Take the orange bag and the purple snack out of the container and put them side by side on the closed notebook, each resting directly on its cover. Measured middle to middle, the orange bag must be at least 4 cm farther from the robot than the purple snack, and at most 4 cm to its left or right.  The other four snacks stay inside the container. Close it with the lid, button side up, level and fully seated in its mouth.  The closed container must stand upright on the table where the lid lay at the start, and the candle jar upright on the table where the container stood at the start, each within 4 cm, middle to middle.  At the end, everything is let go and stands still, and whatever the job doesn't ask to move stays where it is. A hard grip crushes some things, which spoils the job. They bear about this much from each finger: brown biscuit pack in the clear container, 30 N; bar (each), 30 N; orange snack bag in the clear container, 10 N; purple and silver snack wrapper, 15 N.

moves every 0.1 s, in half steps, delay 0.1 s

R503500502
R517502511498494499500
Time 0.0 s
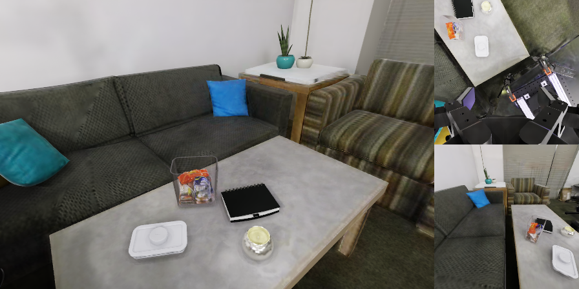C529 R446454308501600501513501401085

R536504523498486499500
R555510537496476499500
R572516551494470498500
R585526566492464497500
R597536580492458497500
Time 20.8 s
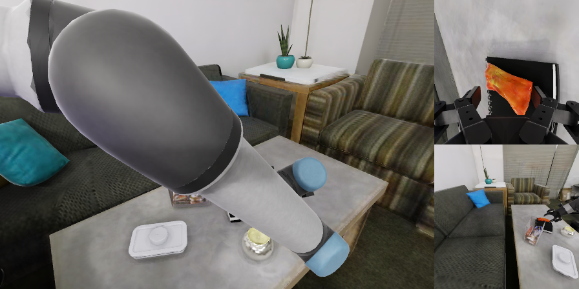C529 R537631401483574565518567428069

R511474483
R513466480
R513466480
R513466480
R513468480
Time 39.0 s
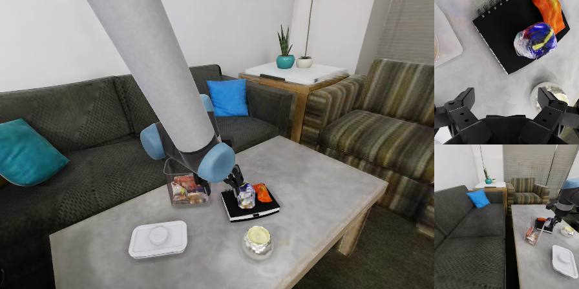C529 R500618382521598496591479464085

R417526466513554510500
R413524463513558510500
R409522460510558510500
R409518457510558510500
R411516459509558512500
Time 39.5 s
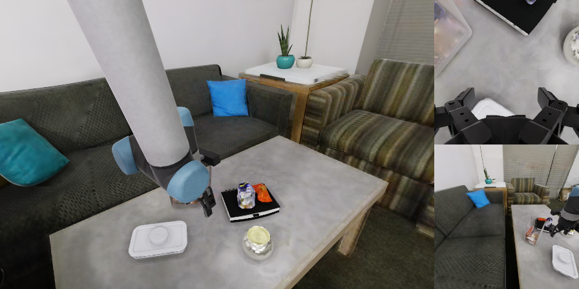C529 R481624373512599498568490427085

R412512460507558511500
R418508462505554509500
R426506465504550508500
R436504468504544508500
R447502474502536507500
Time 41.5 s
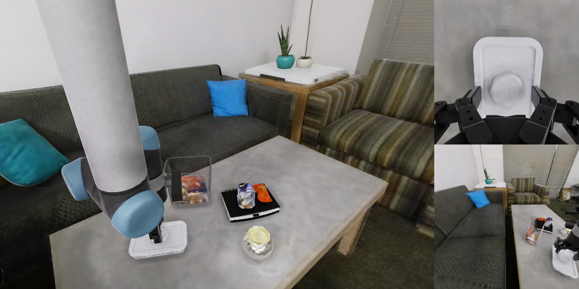C529 R456631362500600500517500401068

R494520495
R495518496
R495514496
R495514496
R495512496
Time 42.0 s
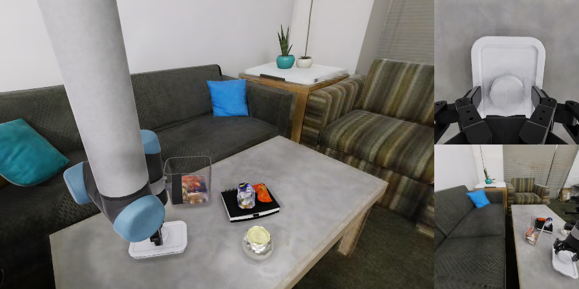C529 R456633361500600500517500401068

R495510496500500500460
R495508496500500500460
R495508496500500500460
R494508495499500502460
R494506495499500502460
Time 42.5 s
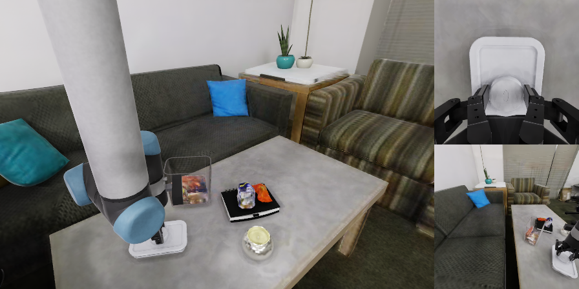C529 R456633362500600500517500401046

R495504496500500500460
R497504498500500500460
R497502498
hold
hold
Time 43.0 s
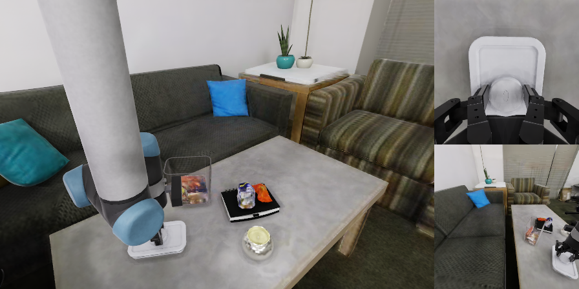C529 R455634361500600500517500401046

hold
R500488500
R500476500
R502478501
R503486502
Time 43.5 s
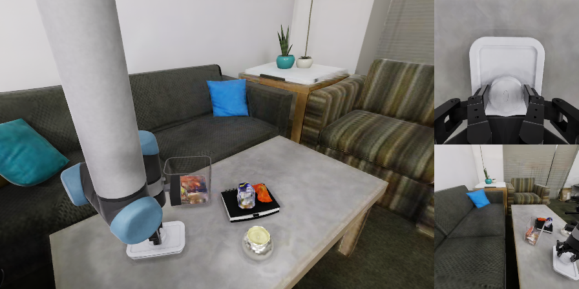C529 R455632360499600500517500401046

R505494504
R505494504
R506494505
R506494505
R505496504
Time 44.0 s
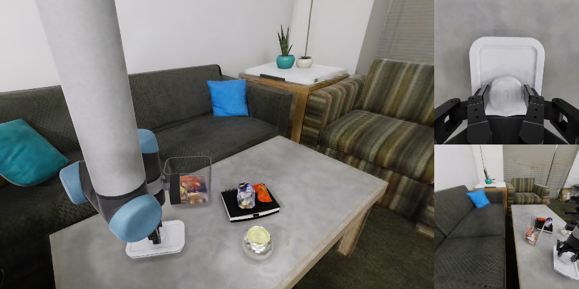C529 R455632360499600500517500401046

R503496502
R503498502
hold
hold
hold
hold
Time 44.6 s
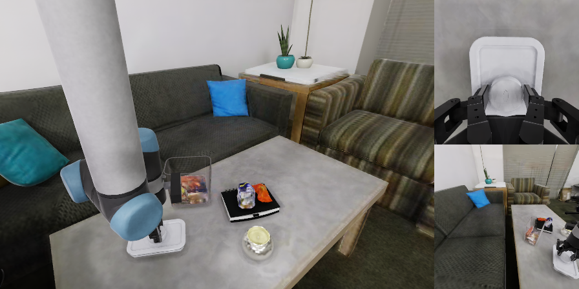C529 R455631361500600500517500401046

R509484512
R527442544500504500490
R549386581500506500490
R560336605500508500490
R556312607500508500490
R541324590501508498490
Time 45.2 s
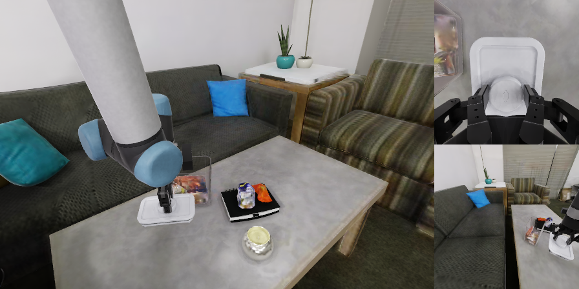C529 R465606377499600500512500401046

R523374561501506498490
R509440527
R501482508
R499498502
hold
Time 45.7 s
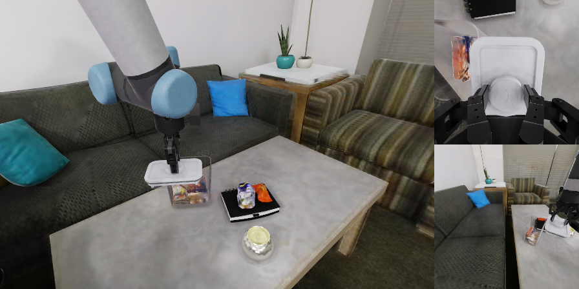C529 R468590384500600500510500400046

hold
R504504518
R514510557
R523520604
R521524630
R513524624499502502490
R505518588
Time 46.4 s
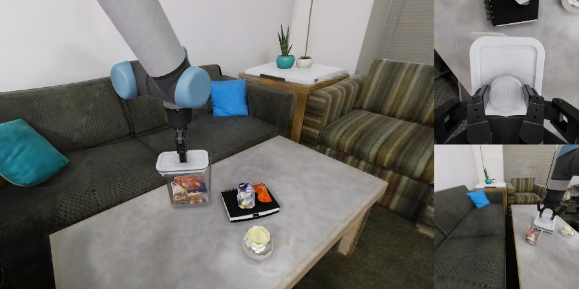C529 R472592406500600501510501400046

R501514538
R497510508
R494510495
R495510496
R495510496
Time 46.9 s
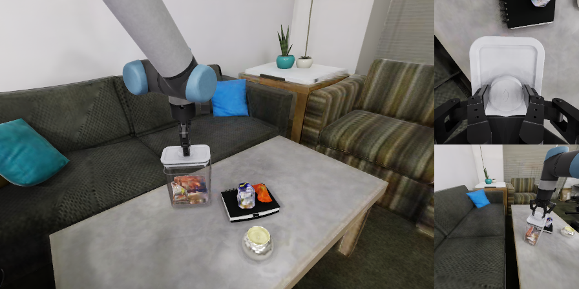C529 R473593411500600500509500400046

R497506498
hold
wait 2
R500508500
R503514500
R503518500
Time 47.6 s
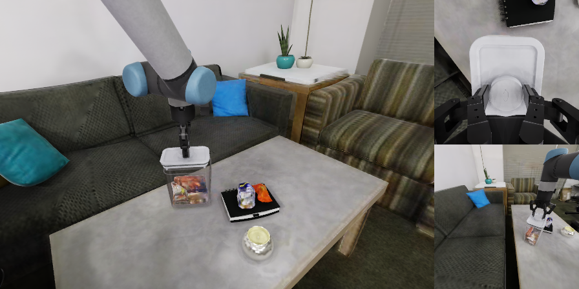C529 R472594411499600500509500400046

R503514500
R502512501
R503512502
R503512502
R503510500
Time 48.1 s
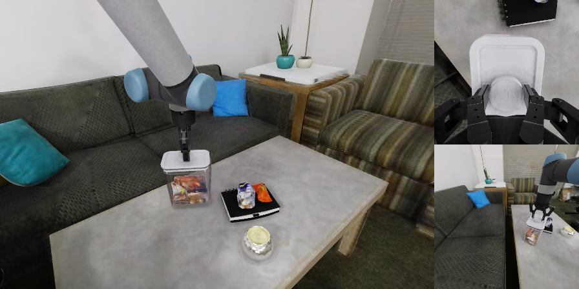C529 R472598411499600500509500400046

R503508500
R503508500
R502508501
R502508501
R503506500
